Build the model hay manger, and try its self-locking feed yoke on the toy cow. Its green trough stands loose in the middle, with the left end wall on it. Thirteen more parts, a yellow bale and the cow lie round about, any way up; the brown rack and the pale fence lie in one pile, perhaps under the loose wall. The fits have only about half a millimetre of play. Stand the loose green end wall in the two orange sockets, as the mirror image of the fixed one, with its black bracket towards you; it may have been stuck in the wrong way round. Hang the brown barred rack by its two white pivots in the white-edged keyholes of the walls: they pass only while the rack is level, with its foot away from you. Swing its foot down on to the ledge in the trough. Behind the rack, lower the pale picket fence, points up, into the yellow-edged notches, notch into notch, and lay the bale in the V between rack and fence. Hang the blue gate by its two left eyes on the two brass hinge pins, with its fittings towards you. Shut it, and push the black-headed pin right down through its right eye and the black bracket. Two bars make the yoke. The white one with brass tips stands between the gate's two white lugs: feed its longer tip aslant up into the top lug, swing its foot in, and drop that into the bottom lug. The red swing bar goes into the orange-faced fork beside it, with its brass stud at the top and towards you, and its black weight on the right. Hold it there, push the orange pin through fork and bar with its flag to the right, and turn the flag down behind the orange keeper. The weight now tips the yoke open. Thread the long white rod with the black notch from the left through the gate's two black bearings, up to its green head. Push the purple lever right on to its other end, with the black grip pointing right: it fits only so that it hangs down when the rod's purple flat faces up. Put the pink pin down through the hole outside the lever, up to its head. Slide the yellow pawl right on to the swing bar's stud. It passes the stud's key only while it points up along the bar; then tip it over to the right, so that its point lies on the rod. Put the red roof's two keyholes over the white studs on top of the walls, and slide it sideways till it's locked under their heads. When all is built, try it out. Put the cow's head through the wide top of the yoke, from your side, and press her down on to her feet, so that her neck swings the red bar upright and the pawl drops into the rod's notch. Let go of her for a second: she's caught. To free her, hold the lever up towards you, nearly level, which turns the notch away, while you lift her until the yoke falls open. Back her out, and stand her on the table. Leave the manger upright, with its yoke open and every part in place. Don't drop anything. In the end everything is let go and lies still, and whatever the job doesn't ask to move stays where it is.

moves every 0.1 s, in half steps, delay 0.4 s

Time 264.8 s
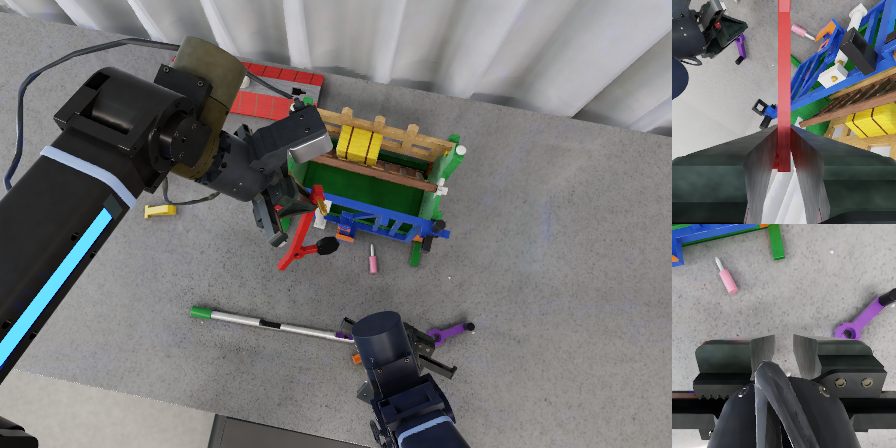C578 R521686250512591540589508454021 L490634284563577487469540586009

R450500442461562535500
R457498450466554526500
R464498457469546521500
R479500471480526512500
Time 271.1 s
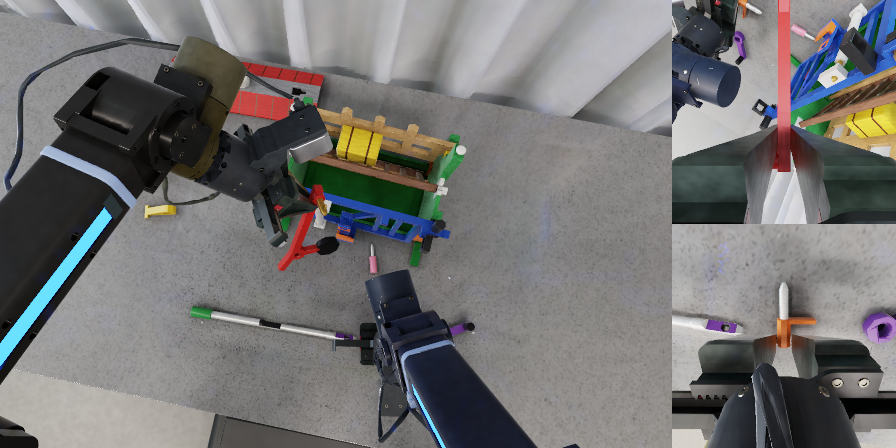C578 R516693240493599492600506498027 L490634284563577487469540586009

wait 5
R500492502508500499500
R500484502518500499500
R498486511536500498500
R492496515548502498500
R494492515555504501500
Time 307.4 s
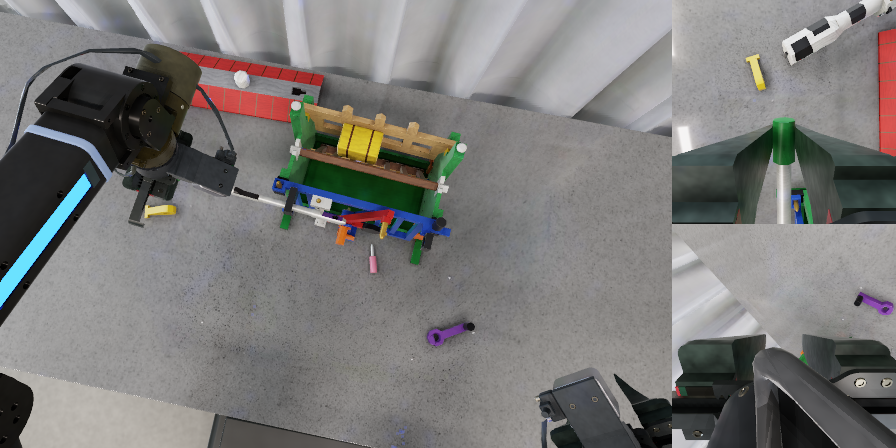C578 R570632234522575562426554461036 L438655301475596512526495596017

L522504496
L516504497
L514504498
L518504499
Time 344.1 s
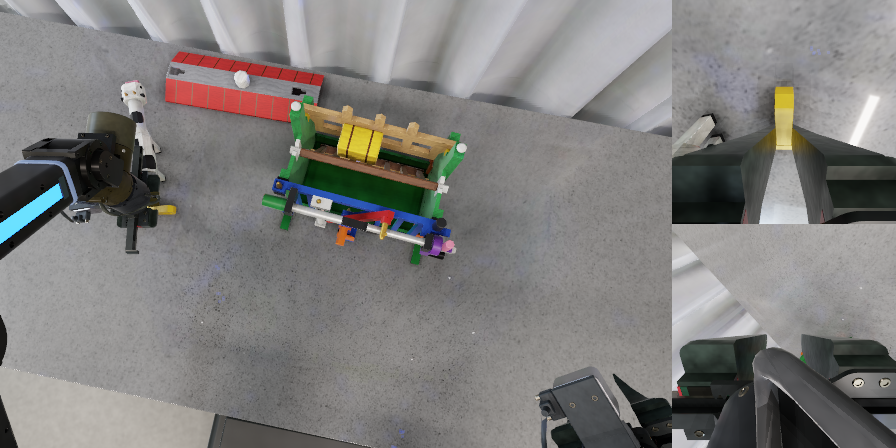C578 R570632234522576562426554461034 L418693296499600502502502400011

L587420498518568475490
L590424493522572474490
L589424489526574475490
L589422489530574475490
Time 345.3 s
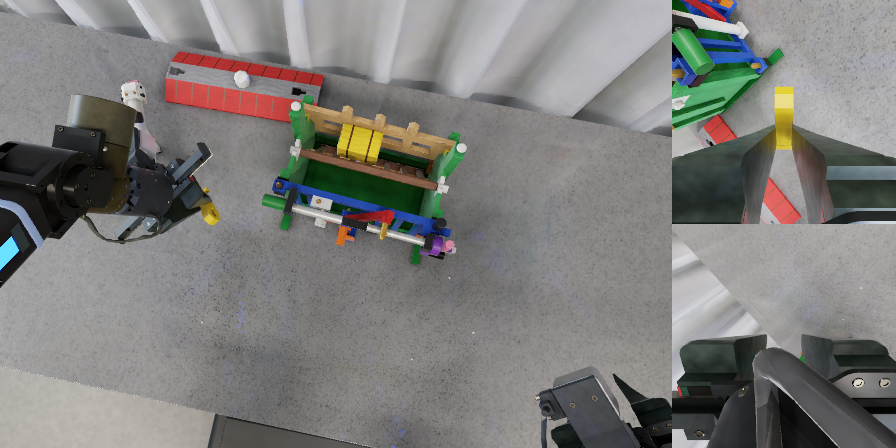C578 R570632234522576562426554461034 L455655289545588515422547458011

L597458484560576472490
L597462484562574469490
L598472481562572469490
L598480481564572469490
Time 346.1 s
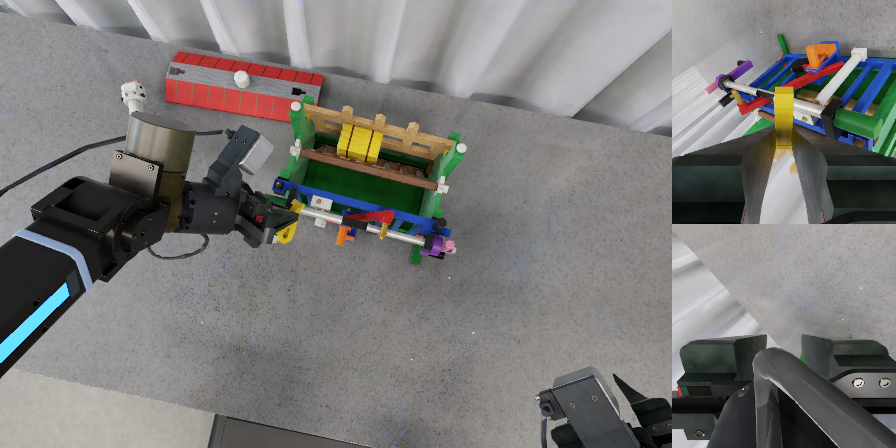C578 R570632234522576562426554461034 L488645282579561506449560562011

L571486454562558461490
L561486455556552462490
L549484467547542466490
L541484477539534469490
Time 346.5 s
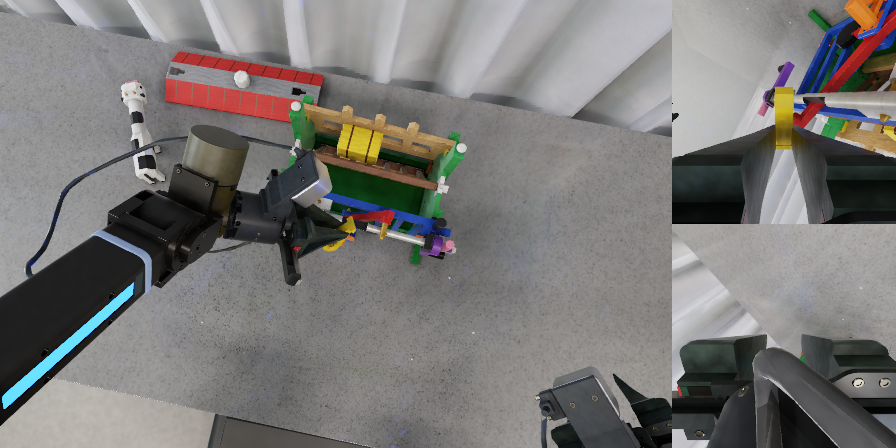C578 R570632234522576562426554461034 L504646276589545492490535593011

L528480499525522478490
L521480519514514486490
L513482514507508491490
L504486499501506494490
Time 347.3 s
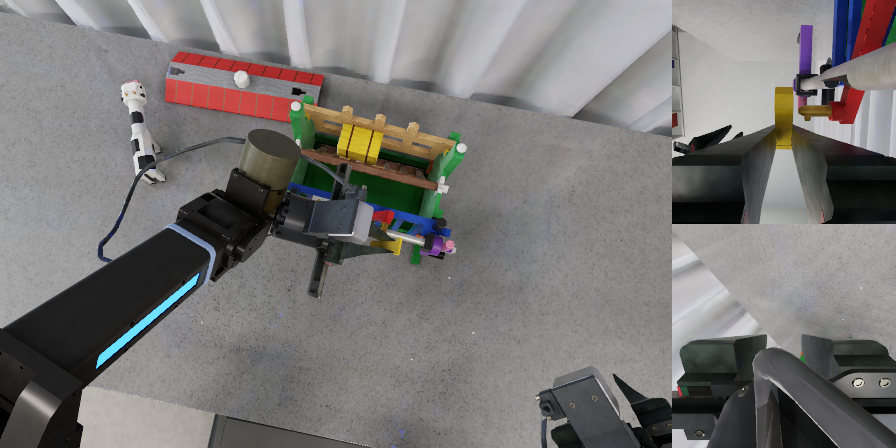C578 R570632234522576562426554461034 L516646273593531479522500597011

L501490496
L502496498
L500498498
hold
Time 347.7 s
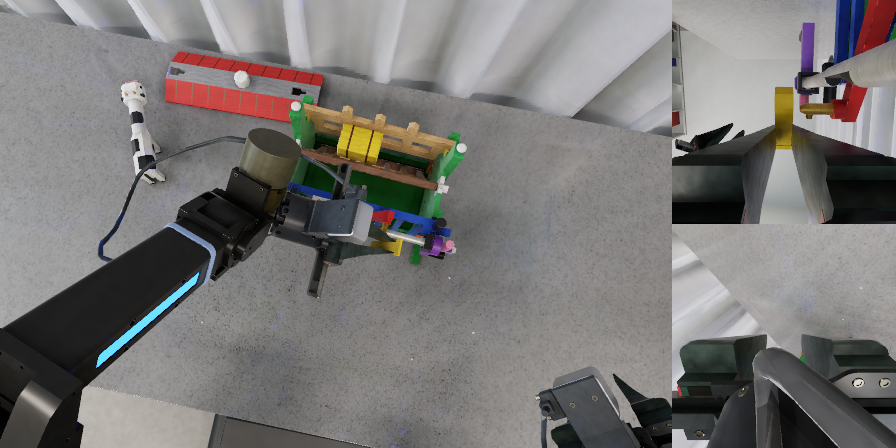C578 R570632234522576562426554461034 L516645273593529477524500597011

hold
L501498504
L503500508500500502490
L504500512
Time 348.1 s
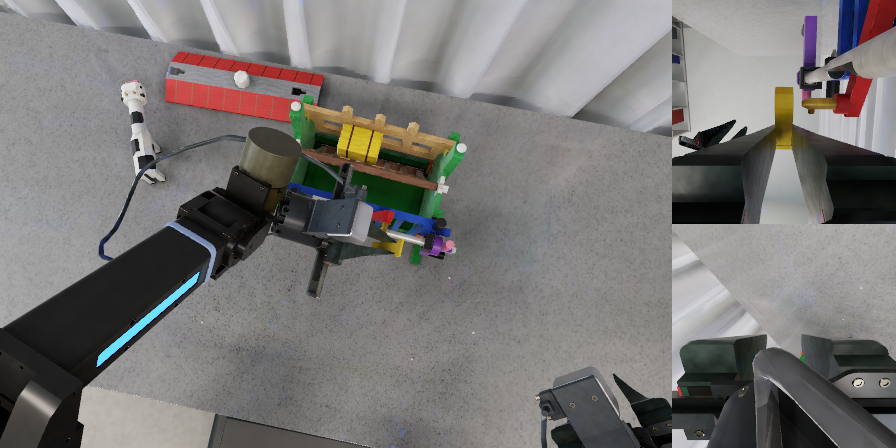C578 R570632234522576562426554461034 L516644273593528476525500597011

L502502512
L502502512
L502502512
L502502512
L502500514
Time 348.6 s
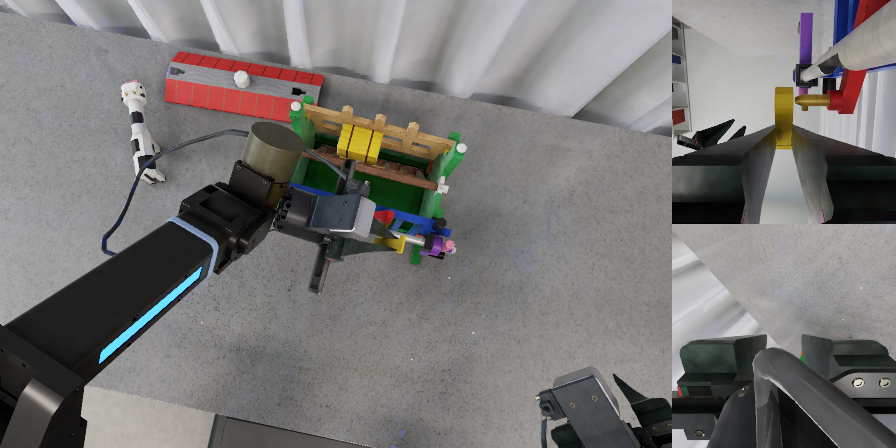C578 R570632234522576562426554461034 L517644274593528476525500597011

L502498514
L502498514
L502498512
L502500512
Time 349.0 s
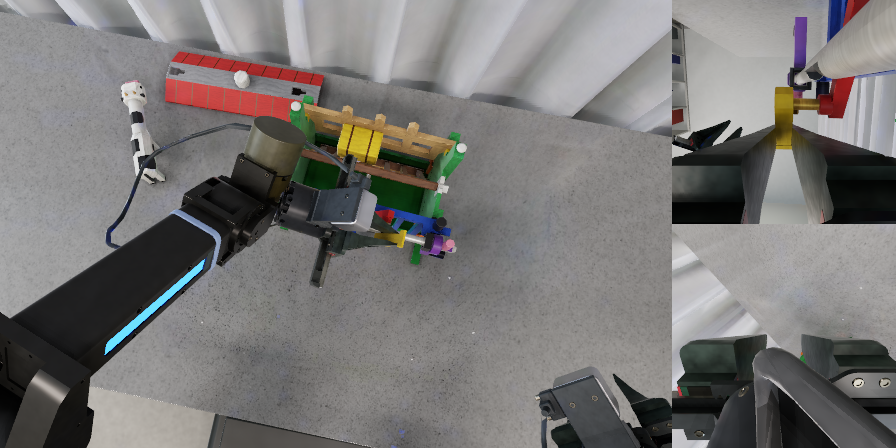C578 R570632234522576562426554461034 L517644276593529476525501597011

L502500512
L502500510
L501500506
hold
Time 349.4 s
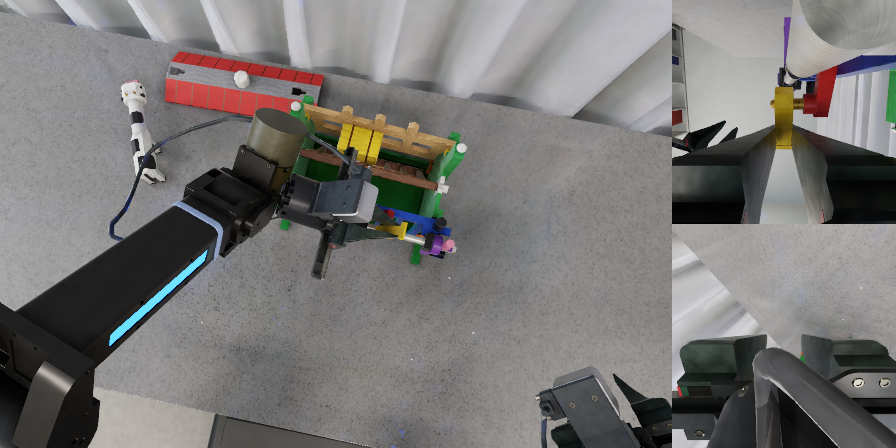C578 R570632234522576562426554461034 L517644279593529476525500597011

hold
hold
L504502501505500517490
L507506503508500535490
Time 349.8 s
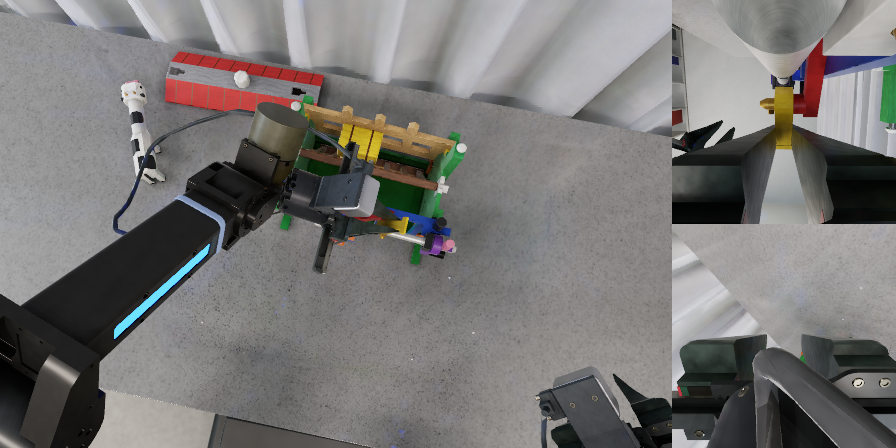C578 R570632234522576562426554461034 L518644280593529476525500597011

L508510501512498547490
L506510501516498546490
L506512501516500546490
L506512501516500546490
L504512501516500546490
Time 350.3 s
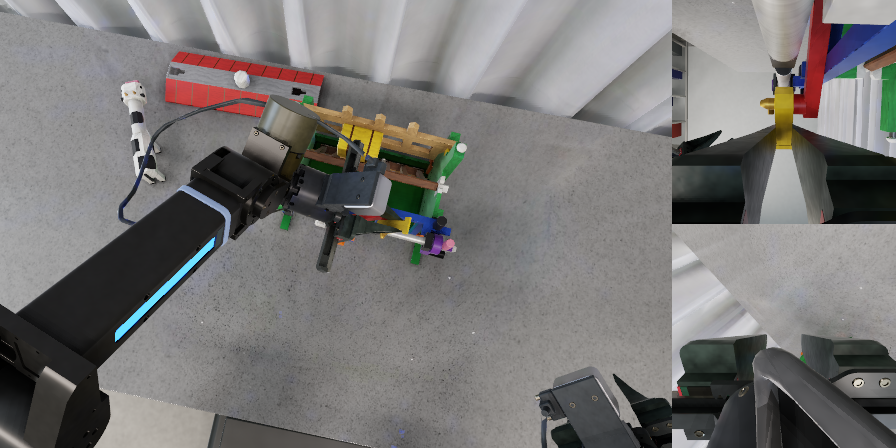C578 R570632234522576562426554461034 L519645280586545476525503597011

L502512502516500546490
L502512502516500544490
L502512502516500544490
L500508502511500529490
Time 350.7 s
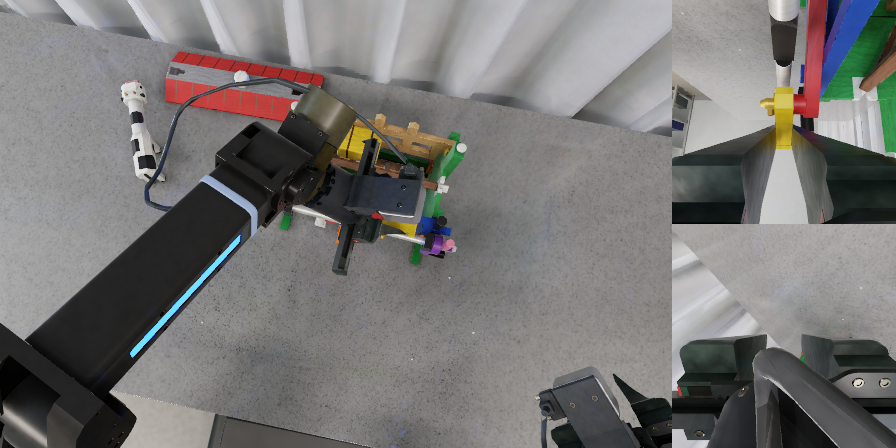C578 R570632234522576562426554461034 L520647280568570480525503597011

L498504502506498511490
hold
hold
hold
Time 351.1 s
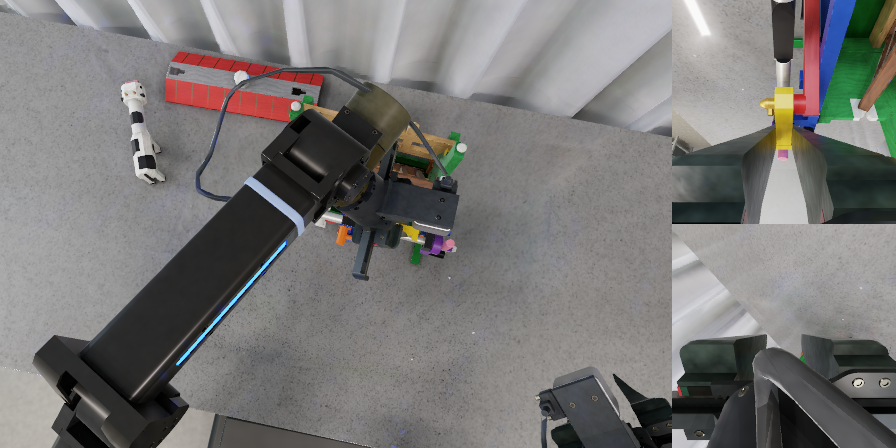C578 R570632234522576562426554461034 L520649280547587486525502597011

hold
hold
hold
hold
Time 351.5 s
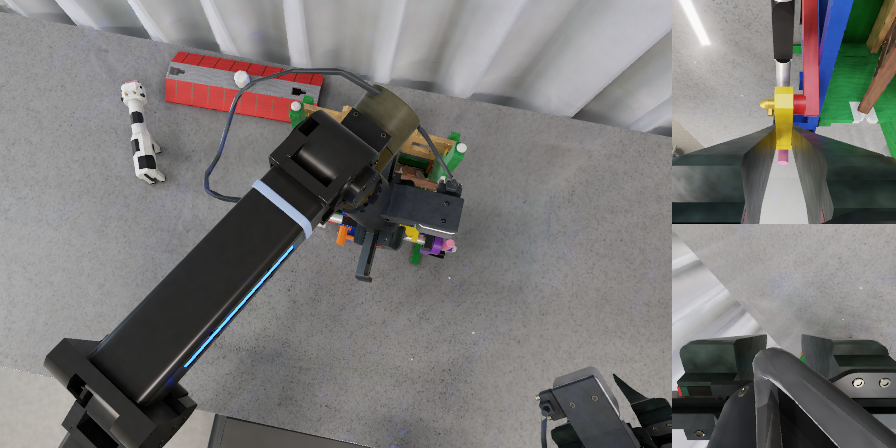C578 R570632234522576562426554461034 L520649280547587486525502597011

hold
L500500502500500502516
L500500502500500500516
L498500500500500500513
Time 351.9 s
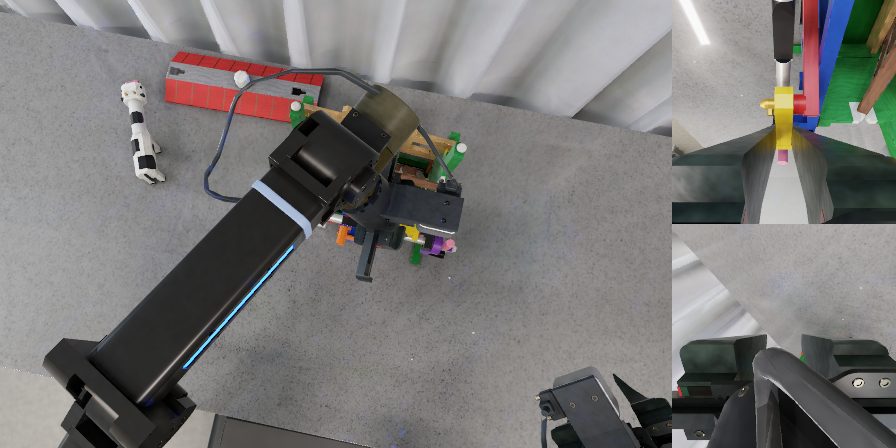C578 R570632234522576562426554461034 L520649280547587487525502597011

L499502496
L501496496
L501494496
L501498496
L501498496
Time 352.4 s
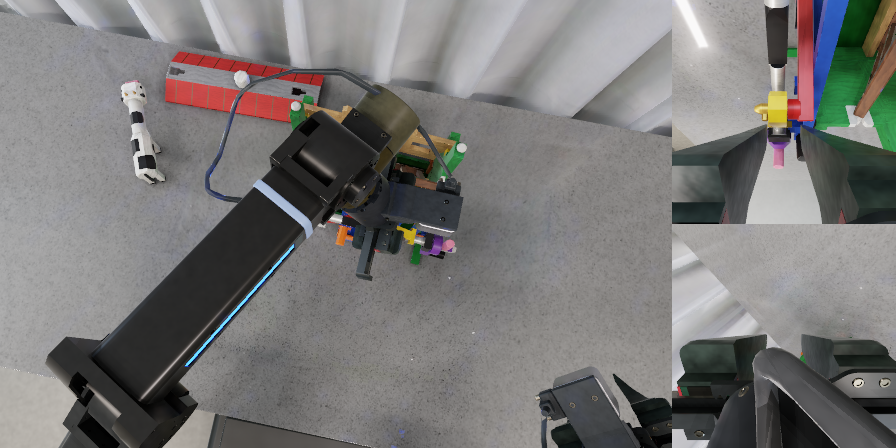C578 R570632234522576562426554461034 L520650280546588488524501597026

hold
hold
hold
hold
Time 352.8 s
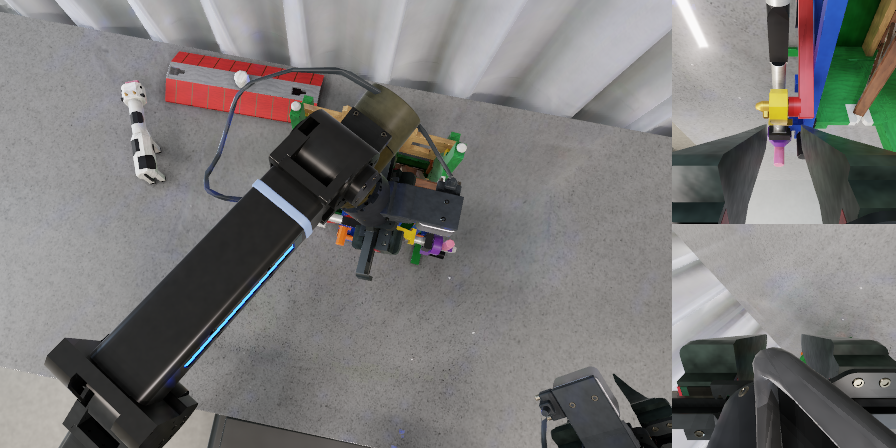C578 R570632234522576562426554461034 L520649280546588488524501597026

L486488502500500500513
L470474505500500500513
L462474515502494500507
L461484521502488502500
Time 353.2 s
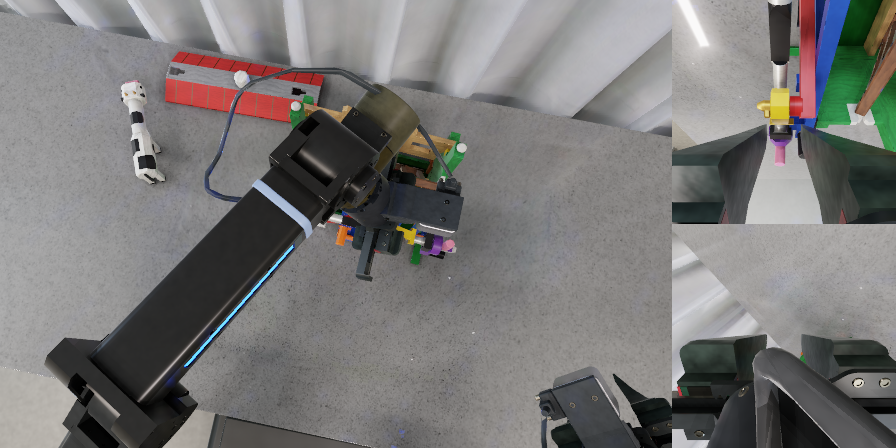C578 R570632234522576562426554461034 L520649280547588487524501597027

L458496540505476503500
L454504552507468505500
L439506571511454506500
L427508581513444506500
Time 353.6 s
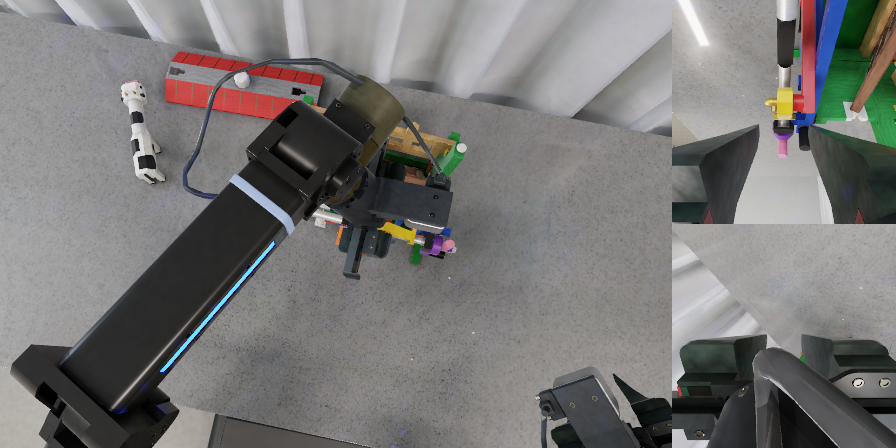C578 R570632234522576562426554461034 L514645281547587489522501598039

L415506585515436504500
L412504582514434500500
L407502574516434497500
L404502569515432495500
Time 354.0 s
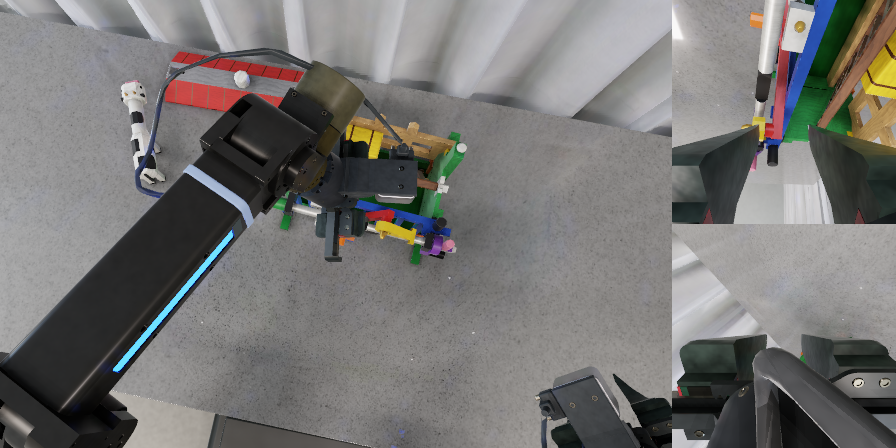C578 R570632234522576562426554461034 L501646293544589507492496600039

L402502567517432493500
L402504567517434491500
L410512578518436487500
L420518589520438485500
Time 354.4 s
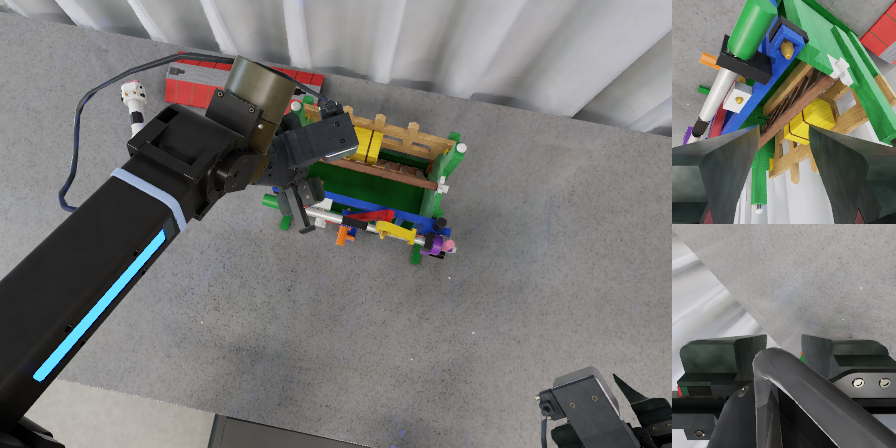C578 R570632234522576562426554461034 L483648304537588531453489588039

L434524600523444480500
L440532603525448478500
L453544605525454478500
L463550606525460480500
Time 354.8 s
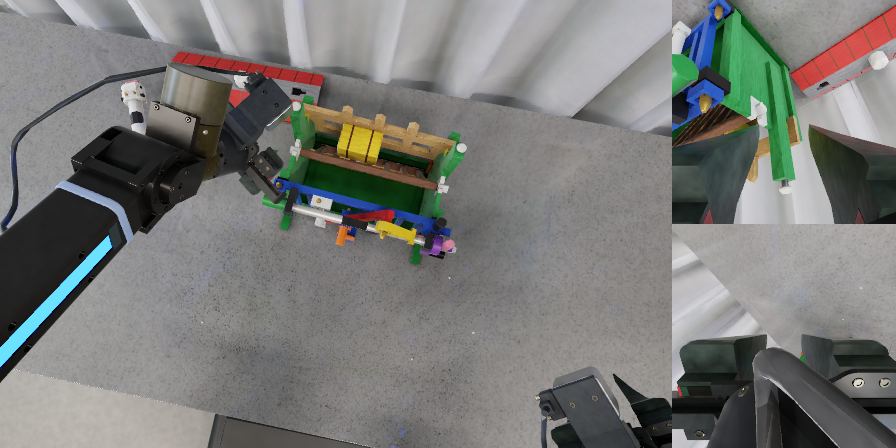C578 R570632234522576562426554461034 L468650315529582549426487566039

L473558602525466480500
L474562600527470481500
L474564586525472482500
L474564573525474482500
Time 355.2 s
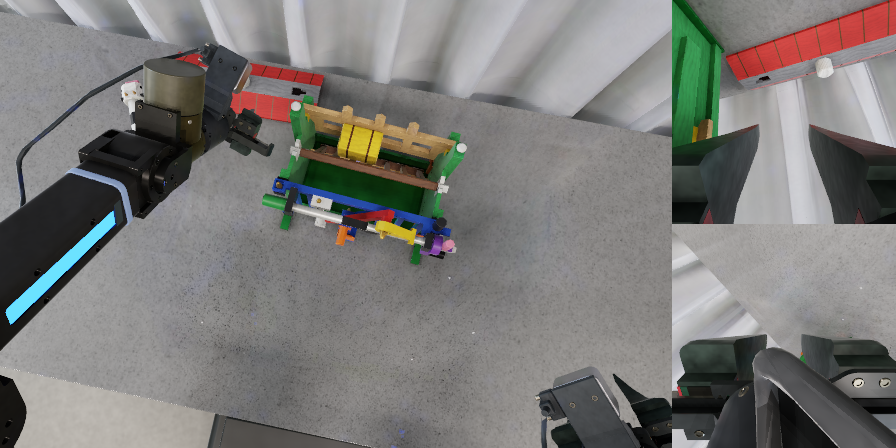C578 R570632234522576562426554461034 L459662335523569568408492539039

L473554559522476484500
L473546547520480486500
L481522530515486491500
L486504514510490496500
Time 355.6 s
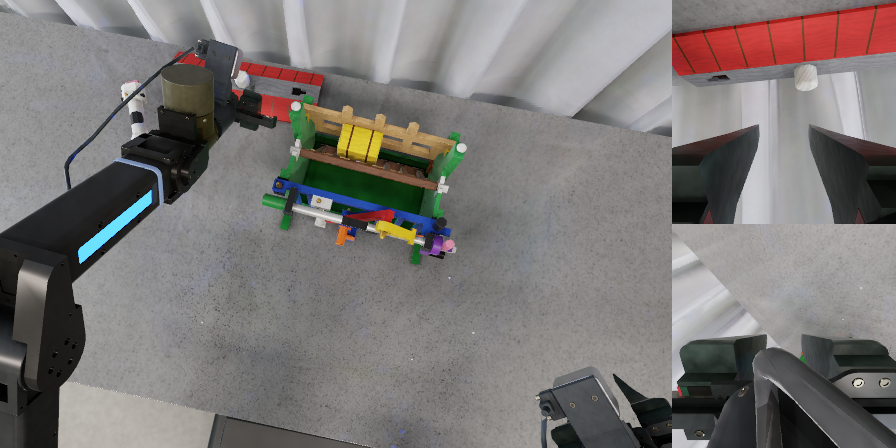C578 R570632234522576562426554461034 L457674348520559578404497527039

L489492510506494499500
L491494508504494501500
L491496508502494502500
L491496508502494502500
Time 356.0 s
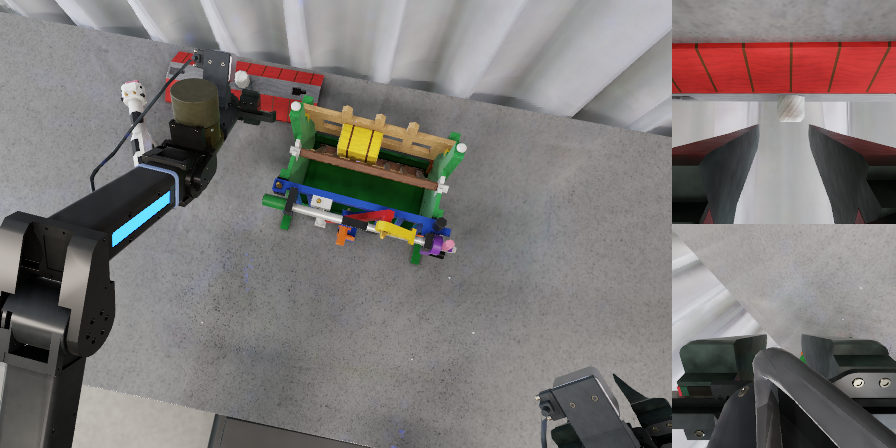C578 R570632234522576562426554461034 L455681353518552584402502520039

L494500503
L496506501
L498504500
hold
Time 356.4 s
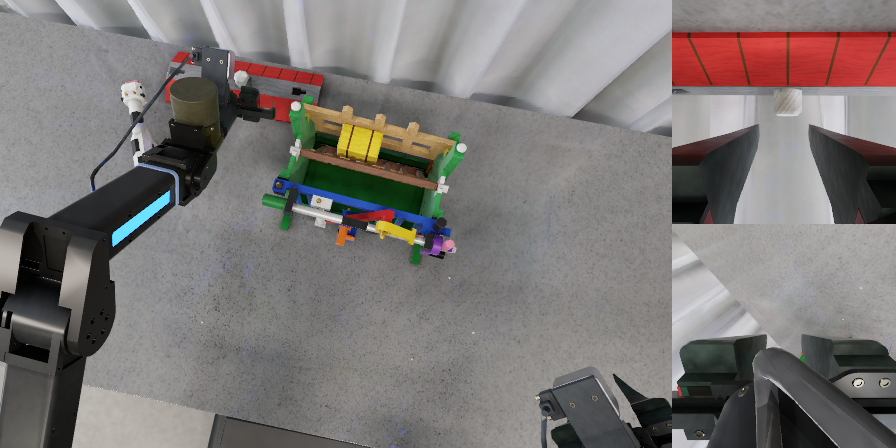C578 R570632234522576562426554461034 L454680354516550585402501518039

hold
hold
L501508504
L502516510
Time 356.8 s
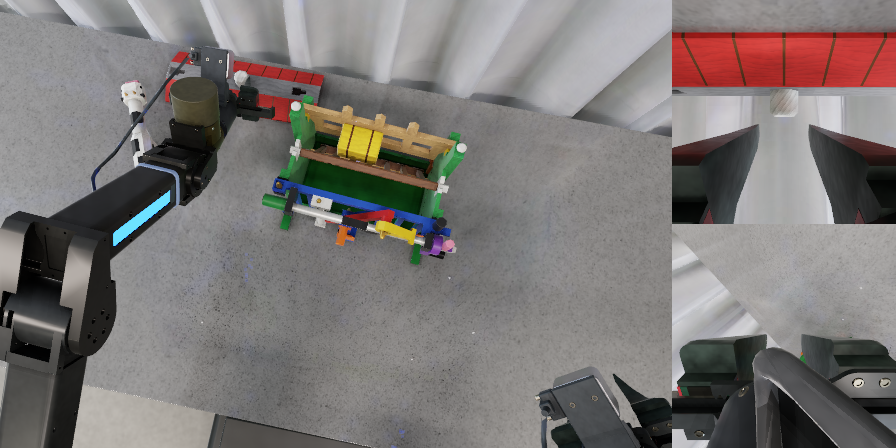C578 R570632234522576562426554461034 L453680354515551585402501517039

L502524510
L502526510
L502526510
L502526510
L499520506
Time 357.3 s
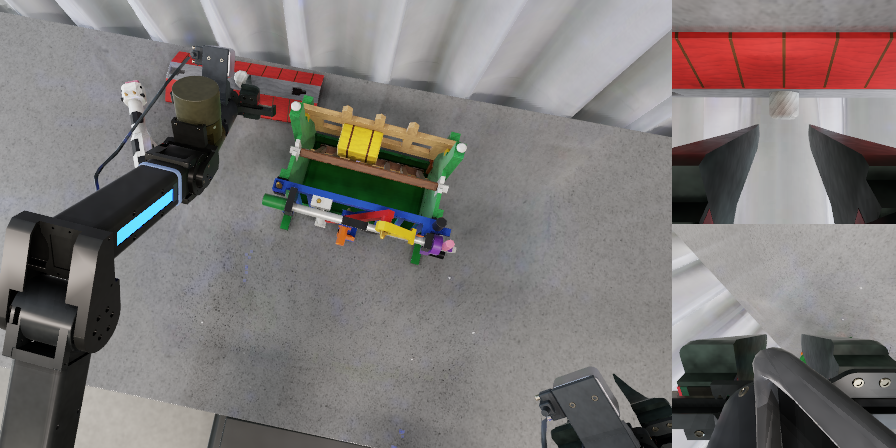C578 R570632234522576562426554461034 L454682355515550585402501517039

L499512504
L498506502
hold
L498504498
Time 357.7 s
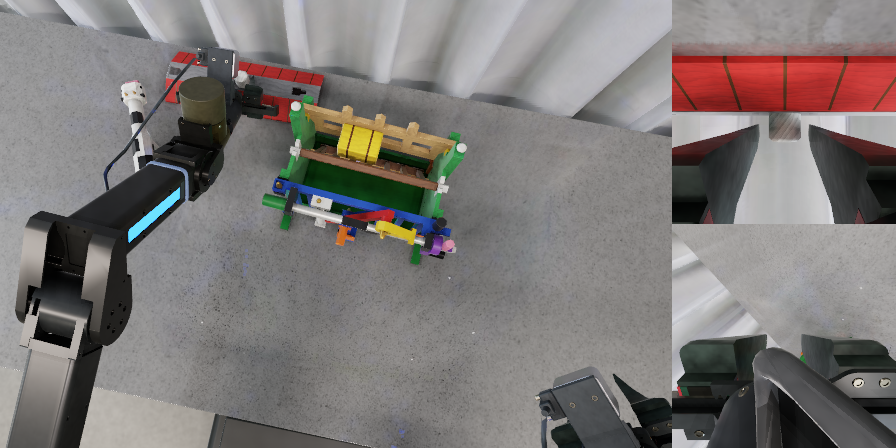C578 R570632234522576562426554461034 L454687357515550585402501517039

hold
hold
hold
hold
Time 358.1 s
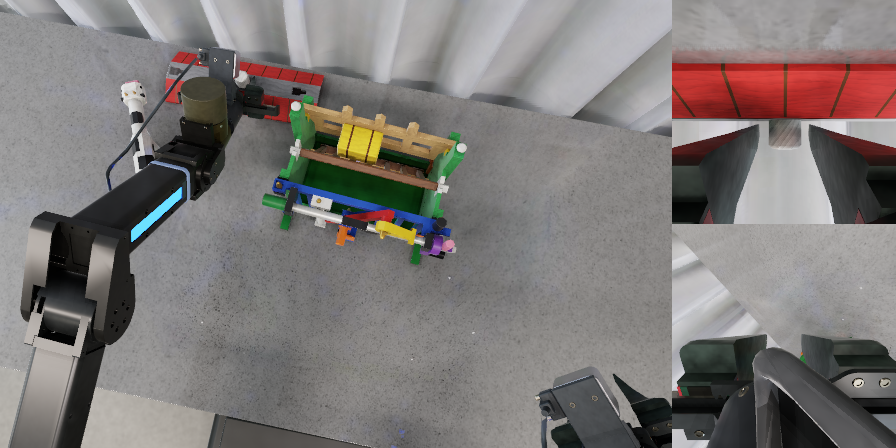C578 R570632234522576562426554461034 L454687358515550585401501517039

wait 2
L500502500500502500461
L500502500500500500461
L500500500500500500475
L500500500500500500477
L502500500500500500477
L500500500500500500477
L500488502
